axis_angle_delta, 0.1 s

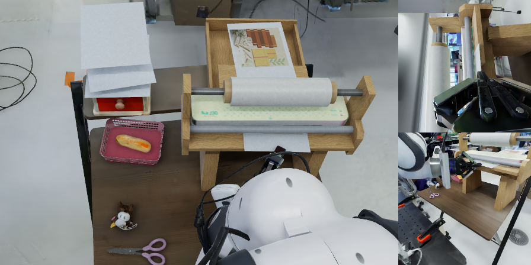R 634 -61 231, 85 -52 -5, -5 3 -100, 2. Camera 136 190 1093, 54 -7 -84, -4 -100 6

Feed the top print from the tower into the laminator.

position: 2.2 0.5 0.2; rotation: -0.98 0.17 0.12 1.5; gripper: 0.0
